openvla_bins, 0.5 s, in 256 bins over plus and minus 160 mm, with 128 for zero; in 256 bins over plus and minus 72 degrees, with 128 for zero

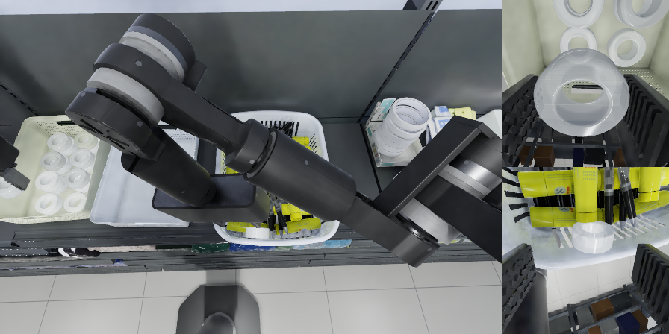R -21 94 419, 31 45 84, 95 -7 -31, 60. L -465 31 447, 1 57 82, 99 -10 5, 48. Camera 554, 2 -45 -89

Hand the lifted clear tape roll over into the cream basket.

131 134 134 128 128 127 192 127 134 137 128 127 129 116
